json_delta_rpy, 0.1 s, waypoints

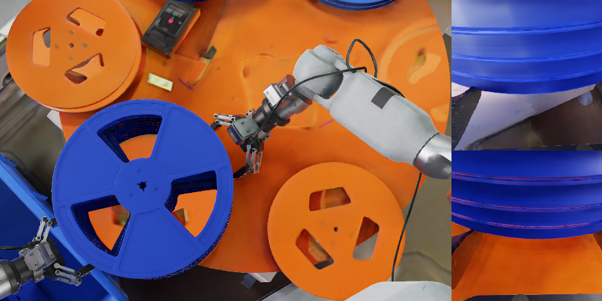R 413 -44 19, -5 81 -59, 100 7 0, 100. L 394 249 21, 6 -86 -50, -100 -7 0, 100. Camera 178 54 1206, 20 -11 -97, -48 -88 0

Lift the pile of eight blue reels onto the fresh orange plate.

{"right": {"position": {"x": -0.7, "y": -22.3, "z": 10.0}, "rotation": {"roll": 1.1, "pitch": -0.7, "yaw": -0.5}}, "left": {"position": {"x": 0.7, "y": 22.3, "z": 10.0}, "rotation": {"roll": -1.2, "pitch": -0.9, "yaw": -0.5}}}
